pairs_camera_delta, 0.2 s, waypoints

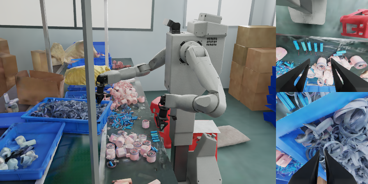R -338 90 2101, -14 94 31, -49 21 -85, 15. L 157 254 1738, -16 93 32, 16 35 -92, 59. Camera 947, 0 -94 -34

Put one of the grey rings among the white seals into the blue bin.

R: position x=+3 y=-41 z=-15 rotation rx=-0.5 ry=+0.0 rz=+0.1 grip=+2 | L: position x=+0 y=+0 z=+0 grip=+1
